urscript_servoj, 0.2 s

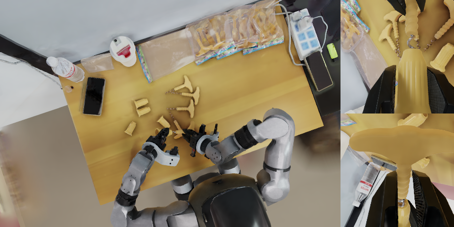R joints -119 -40 106 -43 -64 -15 52, 223 39 149, 52 45 -73, -84 40 -36, 12. L joints -21 70 0 -35 1 -4 -69, 241 101 174, 36 -58 -73, -57 48 -66, 25. Camera 271 85 978, 4 -2 -100, -33 -94 1
servoj([-2.0770, -0.6988, 1.8415, -0.7475, -1.1150, -0.2608, 0.8995]) # right
rq_move(218) # right
servoj([-0.3700, 1.2215, -0.0033, -0.6159, 0.0163, -0.0699, -1.2080]) # left
rq_move(178) # left

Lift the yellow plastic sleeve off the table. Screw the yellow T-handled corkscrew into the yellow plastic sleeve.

servoj([-2.0949, -0.6860, 1.8251, -0.7259, -1.0779, -0.2662, 0.8889]) # right
rq_move(255) # right
servoj([-0.3747, 1.2090, -0.0261, -0.6460, 0.0312, -0.0333, -1.1956]) # left
rq_move(255) # left
